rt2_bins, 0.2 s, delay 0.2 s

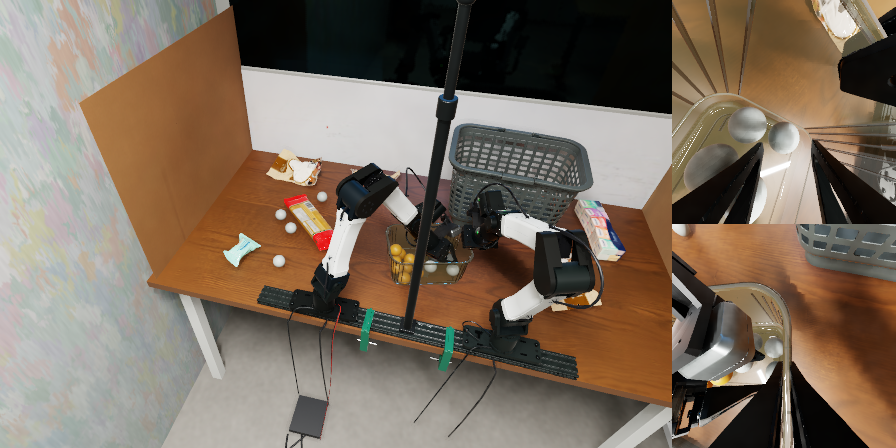R 282 -136 122, 47 25 -85, 27 -95 -13, 7. L 256 -91 61, 5 -69 -72, -69 -55 47, 47. Camera -691 41 1022, 71 18 -68, 25 -97 0

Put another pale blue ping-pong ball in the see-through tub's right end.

0 128 128 128 128 128 128 255 128 130 130 128 127 128 133
